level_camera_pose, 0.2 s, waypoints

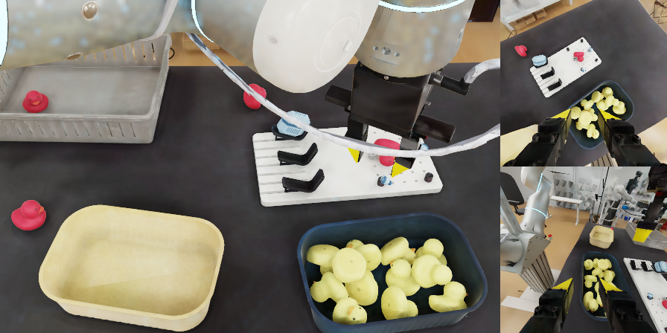R 295 499 309, -77 64 -3, -13 -11 99, 38. L 148 465 424, 8 99 14, 87 0 -50, 41. Camera 683, -1 75 67, 100 1 0
R574625327423564497487489599038 L537616356508599514587500450041

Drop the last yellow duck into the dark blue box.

done
